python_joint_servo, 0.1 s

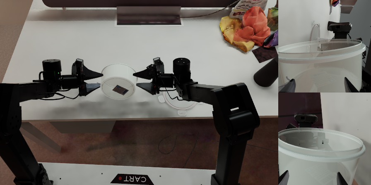R joints 20 119 66 29 -63 73, 408 -8 119, 10 98 -19, -12 -18 -98, 60. L joints 1 110 56 14 72 -56, 400 149 115, 25 -95 -20, 15 -17 97, 61. Camera -35 -19 793, 50 0 -87, 4 -100 2
right.servo_j([0.347, 2.080, 1.155, 0.507, -1.104, 1.266])
right.gripper.move(0.060)
left.servo_j([0.024, 1.912, 0.981, 0.243, 1.258, -0.985])
left.gripper.move(0.061)

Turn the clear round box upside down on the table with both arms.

right.servo_j([0.368, 2.035, 1.150, 0.430, -1.037, 1.411])
left.servo_j([0.007, 1.878, 0.996, 0.158, 1.208, -1.131])
left.gripper.move(0.060)
